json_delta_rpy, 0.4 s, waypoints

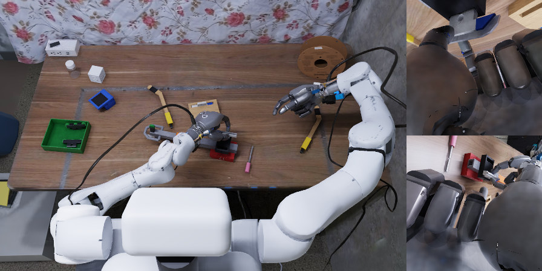R 512 -303 226, -66 69 -29, -49 -11 86, 57, tips -61 -129 237, -58 -197 237, -23 -145 131, -4 -146 130, 13 -153 123. L 498 -128 107, 1 -50 -87, 100 -3 3, 9, tips -54 163 214, -56 181 214, -29 158 121, -10 158 117, 5 162 110. Camera -166 -42 1252, 50 1 -87, 1 -100 0

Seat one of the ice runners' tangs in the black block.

{"right": {"position": {"x": 0.7, "y": 0.1, "z": 0.6}, "rotation": {"roll": 0.1, "pitch": -0.1, "yaw": -0.1}, "grip": 0.63, "thumb": {"thumb_x": 0.4, "thumb_y": -0.9, "thumb_z": 0.0}, "index": {"index_x": 0.1, "index_y": 0.2, "index_z": 0.0}, "little": {"little_x": 0.0, "little_y": -0.1, "little_z": -0.1}}, "left": {"position": {"x": -0.7, "y": 0.4, "z": -12.3}, "rotation": {"roll": -0.3, "pitch": -0.3, "yaw": -0.2}, "grip": 0.00, "thumb": {"thumb_x": -0.1, "thumb_y": -0.1, "thumb_z": 0.0}, "ring": {"ring_x": 0.0, "ring_y": 0.0, "ring_z": -0.1}}}
